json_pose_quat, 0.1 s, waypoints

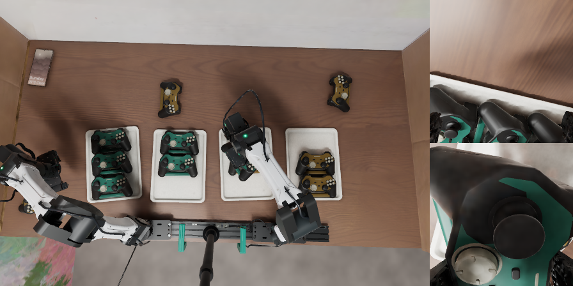R 274 -104 121, -8 -3 -100, 52 -85 -2, 63. L 196 539 122, 2 1 -100, 92 39 2, 92. Camera 142 8 1147, 17 -1 -99, 2 -100 1
{"right": {"position": [0.274, -0.104, 0.121], "rotation": [0.002, 0.961, 0.272, -0.040], "gripper": 0.063}, "left": {"position": [0.196, 0.539, 0.122], "rotation": [0.006, 0.551, 0.834, 0.008], "gripper": 0.092}}

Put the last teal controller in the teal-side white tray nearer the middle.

{"right": {"position": [0.263, -0.054, 0.131], "rotation": [-0.013, 0.929, 0.368, -0.024], "gripper": 0.022}, "left": {"position": [0.165, 0.589, 0.122], "rotation": [-0.004, 0.421, 0.907, 0.026]}}
